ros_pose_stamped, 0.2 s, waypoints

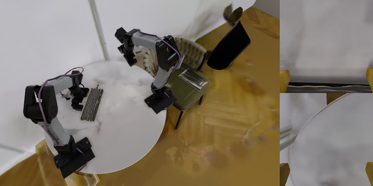R 315 -264 139, 33 -1 -94, -94 -2 -33, 94. L 254 127 15, -3 2 -100, 75 -67 -4, 94. Camera -321 77 877, 41 -30 -86, -58 -81 0
right_pose: {position: {x: 0.3152, y: -0.2639, z: 0.1389}, orientation: {x: -0.704, y: 0.690, z: -0.122, w: 0.116}}
right_gripper: {position: 0.0940}
left_pose: {position: {x: 0.2536, y: 0.1272, z: 0.0153}, orientation: {x: -0.913, y: -0.408, z: 0.009, w: 0.017}}
left_gripper: {position: 0.0944}

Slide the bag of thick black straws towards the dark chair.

right_pose: {position: {x: 0.3134, y: -0.2411, z: 0.1363}, orientation: {x: -0.720, y: 0.678, z: -0.105, w: 0.107}}
right_gripper: {position: 0.0942}
left_pose: {position: {x: 0.2452, y: 0.1221, z: 0.0255}, orientation: {x: -0.908, y: -0.420, z: 0.001, w: 0.006}}
